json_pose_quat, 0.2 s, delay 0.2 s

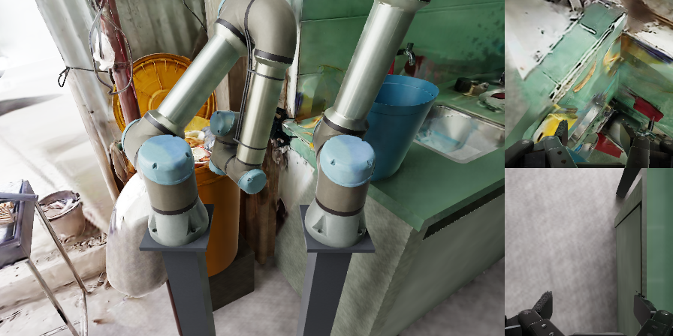R 65 -792 264, -8 -2 -100, 88 46 -8, 87. L 398 -128 93, 56 -76 -32, 61 12 78, 61. Camera -565 2 576, 83 1 -56, 1 -100 0
{"right": {"position": [0.065, -0.792, 0.264], "rotation": [0.029, -0.517, -0.855, 0.032], "gripper": 0.087}, "left": {"position": [0.398, -0.128, 0.093], "rotation": [0.583, 0.663, 0.470, 0.011], "gripper": 0.061}}

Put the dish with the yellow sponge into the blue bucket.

{"right": {"position": [-0.057, -0.829, 0.294], "rotation": [-0.014, -0.556, -0.831, 0.030]}, "left": {"position": [0.382, -0.147, 0.066], "rotation": [0.620, 0.695, 0.360, 0.058], "gripper": 0.062}}
